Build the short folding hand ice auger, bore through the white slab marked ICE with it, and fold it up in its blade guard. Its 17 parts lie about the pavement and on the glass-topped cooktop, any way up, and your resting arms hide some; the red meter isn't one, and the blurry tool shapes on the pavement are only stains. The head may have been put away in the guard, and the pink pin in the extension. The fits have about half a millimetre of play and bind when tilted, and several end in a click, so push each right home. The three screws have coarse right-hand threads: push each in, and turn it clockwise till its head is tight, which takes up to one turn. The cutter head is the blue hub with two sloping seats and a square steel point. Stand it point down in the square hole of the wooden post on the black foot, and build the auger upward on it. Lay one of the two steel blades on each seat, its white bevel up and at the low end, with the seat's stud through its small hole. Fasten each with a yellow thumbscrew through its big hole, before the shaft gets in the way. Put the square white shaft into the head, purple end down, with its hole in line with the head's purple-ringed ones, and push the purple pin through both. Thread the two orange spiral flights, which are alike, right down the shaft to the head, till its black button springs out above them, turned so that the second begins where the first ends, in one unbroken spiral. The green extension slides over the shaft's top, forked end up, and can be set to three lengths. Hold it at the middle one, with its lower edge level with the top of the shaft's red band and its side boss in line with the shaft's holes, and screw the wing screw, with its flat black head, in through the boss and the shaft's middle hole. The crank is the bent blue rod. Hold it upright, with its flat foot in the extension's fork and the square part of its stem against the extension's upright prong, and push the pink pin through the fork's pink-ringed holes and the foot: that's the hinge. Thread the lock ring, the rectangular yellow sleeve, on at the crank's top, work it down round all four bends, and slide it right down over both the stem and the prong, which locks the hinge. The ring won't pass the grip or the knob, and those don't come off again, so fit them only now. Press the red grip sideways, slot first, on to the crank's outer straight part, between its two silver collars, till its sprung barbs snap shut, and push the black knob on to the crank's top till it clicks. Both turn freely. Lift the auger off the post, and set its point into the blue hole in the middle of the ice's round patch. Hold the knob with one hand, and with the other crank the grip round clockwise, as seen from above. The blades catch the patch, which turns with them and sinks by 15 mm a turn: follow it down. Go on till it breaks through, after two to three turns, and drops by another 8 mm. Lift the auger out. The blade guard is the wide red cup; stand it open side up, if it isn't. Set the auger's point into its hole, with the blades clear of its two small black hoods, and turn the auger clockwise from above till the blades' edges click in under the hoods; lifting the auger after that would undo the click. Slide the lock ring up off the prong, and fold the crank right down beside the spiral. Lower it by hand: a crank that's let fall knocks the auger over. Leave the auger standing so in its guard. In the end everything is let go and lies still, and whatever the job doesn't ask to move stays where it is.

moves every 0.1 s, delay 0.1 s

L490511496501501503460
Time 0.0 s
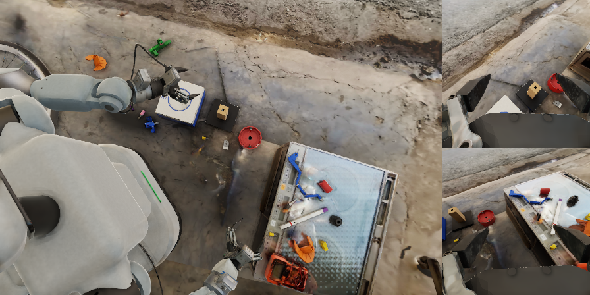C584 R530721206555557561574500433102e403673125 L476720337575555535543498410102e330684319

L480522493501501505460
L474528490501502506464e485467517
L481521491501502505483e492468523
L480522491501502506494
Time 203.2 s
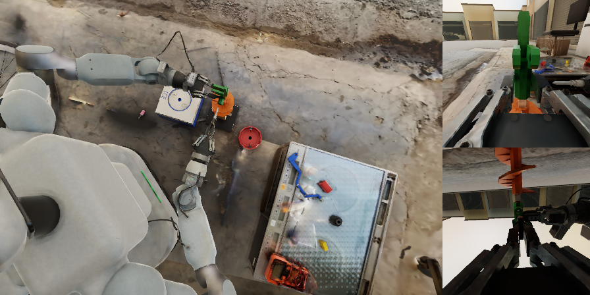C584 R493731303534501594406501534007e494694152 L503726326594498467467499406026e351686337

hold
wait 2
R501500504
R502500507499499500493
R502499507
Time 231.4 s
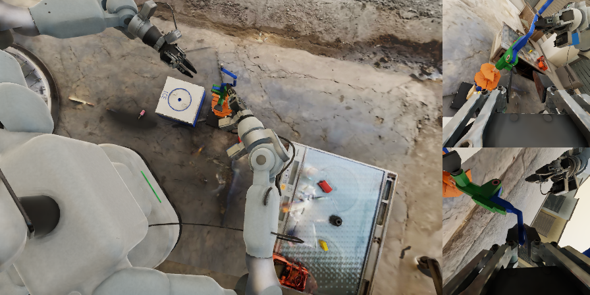C584 R504696326468539586447417518010e522670171 L475707337575528440470434431035e343652350

R502499499
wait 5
R500500500500500500514
R500500500500500500510
R500500500500500500508
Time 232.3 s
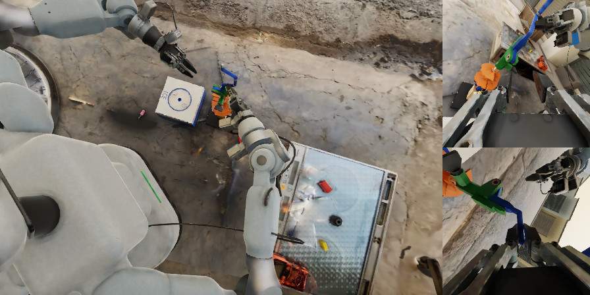C584 R504696326468539586447417518014e522670170 L475707337575528440470434431035e343652350

Re503494500
Re503494500
hold
hold
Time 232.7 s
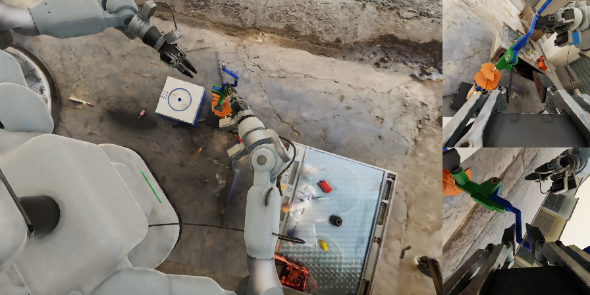C584 R504696326468539586447417518018e522668170 L475707337575528440470434431035e343653350

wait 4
R506493485 L485517499508510498509
R512487470 L470535497516520496509
R519480457 L467542500517521496507
R517476451 L468540501517521496500
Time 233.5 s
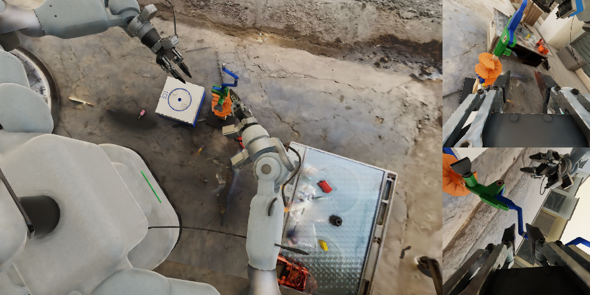C584 R508693317468540586447417518018e522665163 L467716336563536431454446429042e345656350

R511484470e497476472 L467540500517522496500
R503494492e502483492 L467539499518523495500
R496500500 L467540499518522495500
L466539498517522496500
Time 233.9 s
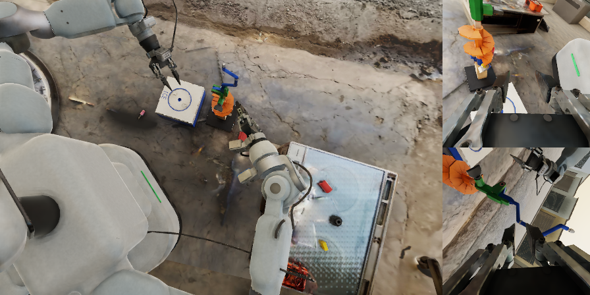C584 R511688308468539586447417518018e521657153 L452734335542552426428469438043e349660351

L465540497517523496500
Re503490501 L466539495517523496500e500491504
Re504488501 L466539494517523496500e498487504
L463540495518524496500
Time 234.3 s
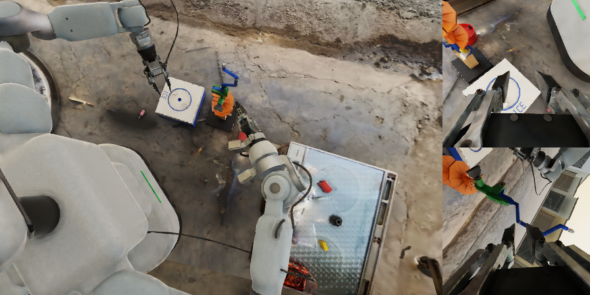C584 R511688308468539586447417518018e521655153 L438751335521570432409488460043e349659352

L464539494518524496500
L462539492517523496500
L462539491516523496500
Re503489501 L461540491517524497500
